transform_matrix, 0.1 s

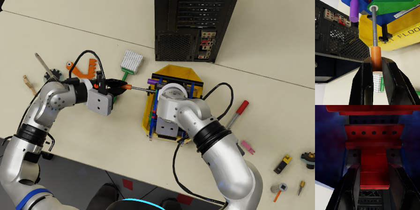R 378 18 191, 54 5 -84, -11 99 -1, 32. L 358 150 158, 56 -70 -44, -67 -7 -73, 12. Camera 81 -28 942, 31 10 -95, 30 -96 0
right matrix: -0.832 -0.111 0.544 0.378 -0.097 0.994 0.054 0.018 -0.547 -0.008 -0.837 0.191; gripper: 0.032
left matrix: -0.486 -0.675 0.556 0.358 -0.707 -0.071 -0.704 0.150 0.514 -0.735 -0.442 0.158; gripper: 0.012

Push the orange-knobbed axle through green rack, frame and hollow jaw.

right matrix: -0.832 -0.112 0.544 0.378 -0.097 0.994 0.055 0.018 -0.547 -0.007 -0.837 0.192; gripper: 0.000
left matrix: -0.489 -0.674 0.553 0.359 -0.706 -0.066 -0.705 0.143 0.511 -0.736 -0.444 0.158; gripper: 0.000
